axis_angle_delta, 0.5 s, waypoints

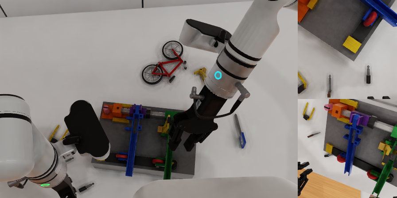R 272 -49 145, -41 44 -80, 3 -87 -50, 30. L 224 182 82, 0 0 -100, -93 -38 0, 15. Camera 87 33 753, 42 -4 -91, -10 -100 0

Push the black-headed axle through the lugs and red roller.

right position: -0.6 0.1 -0.4; rotation: 0.36 -0.26 0.90 13.2; gripper: 2.9
left position: 0.0 0.0 0.0; rotation: -0.95 -0.14 0.28 0.3; gripper: 1.7
